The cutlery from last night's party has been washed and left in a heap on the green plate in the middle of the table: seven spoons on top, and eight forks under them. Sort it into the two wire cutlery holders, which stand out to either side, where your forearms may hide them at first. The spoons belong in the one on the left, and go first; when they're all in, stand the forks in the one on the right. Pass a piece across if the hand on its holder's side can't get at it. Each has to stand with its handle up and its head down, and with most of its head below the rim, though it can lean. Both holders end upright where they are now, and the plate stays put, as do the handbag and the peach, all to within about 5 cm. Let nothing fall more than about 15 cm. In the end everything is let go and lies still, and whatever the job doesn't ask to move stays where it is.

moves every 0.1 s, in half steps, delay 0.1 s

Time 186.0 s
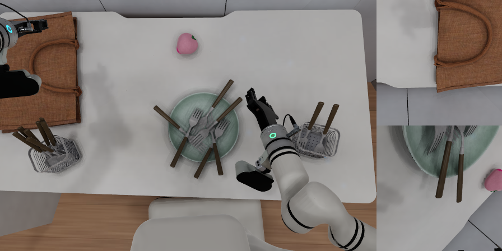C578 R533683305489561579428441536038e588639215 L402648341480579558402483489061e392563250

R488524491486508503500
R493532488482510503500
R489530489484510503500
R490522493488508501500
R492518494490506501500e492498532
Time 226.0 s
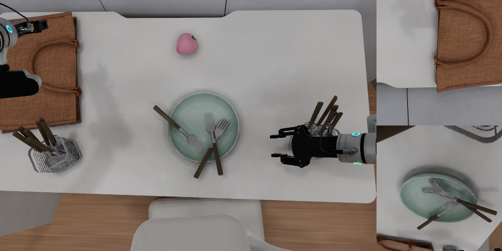C578 R539671271423564507510523403038e606625212 L402648341480579558402483489061e392563250

R469510486515466483500
R469510484513466483500
R471512484515464485500
R473512484515464485500
R473512484515466485500
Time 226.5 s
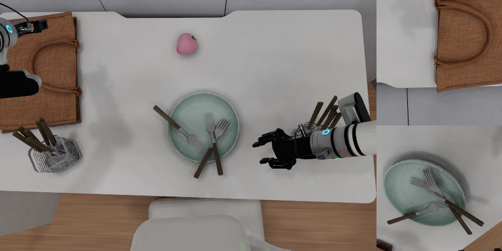C578 R531675267434575494543530415038e605625224 L402648341480579558402483489061e392563250

R473510484515464485500
R473512484515464487500
R473512486517466487500
R475512485517466487500
R475512485517464487500
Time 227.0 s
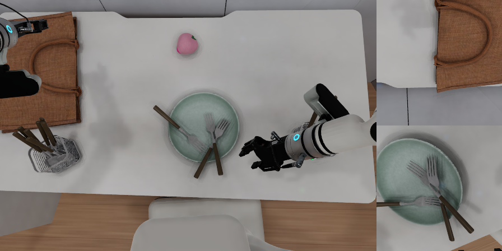C578 R525679264448585487570533437038e601624236 L402648341480579558402483489061e392563250

R477514485515464487500
R477514485515464487500e475488549
R477514485517464487500e473488549
R477514487517464487500
R477514487515466487500
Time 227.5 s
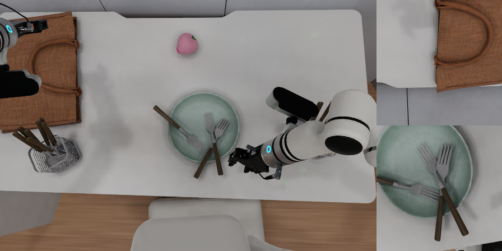C578 R520683260464592486590529467038e595622247 L402648341480579558402483489061e392563250

R479514487515466489500
R484508491508478494500
R488508491506482494500
R490512493509480490500
R489510489508480492500
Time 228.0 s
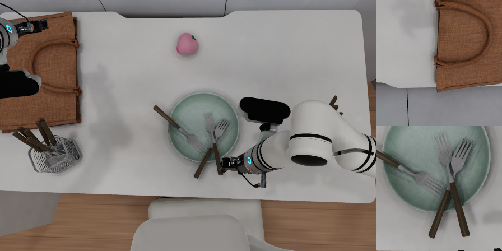C578 R516686258476596488597523491038e586622255 L402648341480579558402483489061e392563250

R490506493506486496500
R492506494504486494500
R492508494506484492500
R490510491506482494500
R492506494504488496500
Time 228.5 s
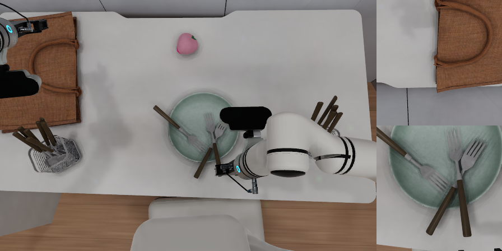C578 R514689257483598491598518507038e580622259 L402648341480579558402483489061e392563250

R496502498e493492510
Re500490508
hold
hold
hold
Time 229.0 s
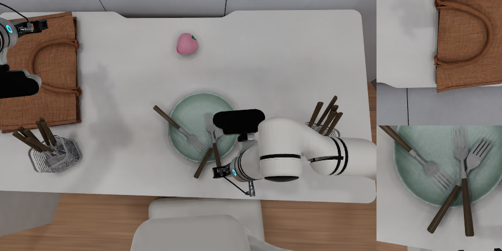C578 R514689256484598492598517511038e578621260 L402648341480579558402483489061e392563250

hold
R498526508
R491552518
R487566517
R485568515
R490542507
R492530500e494502500
